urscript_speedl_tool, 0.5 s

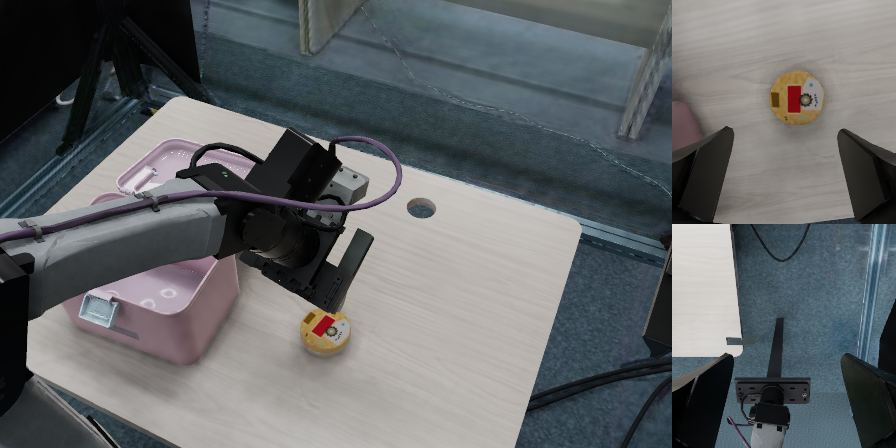R 312 467 284, 20 89 42, 90 1 -44, 87. L -32 652 510, 33 83 45, 81 0 -59, 87. Camera 771, 0 73 68, 100 0 0

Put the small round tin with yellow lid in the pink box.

speedl(in_tool([0.000, 0.000, 0.000, 0.00, 0.00, 0.00]), a=5) # right
rq_move(0) # right
speedl(in_tool([-0.015, 0.019, 0.023, -0.01, 0.04, 0.01]), a=5) # left
rq_move(0) # left
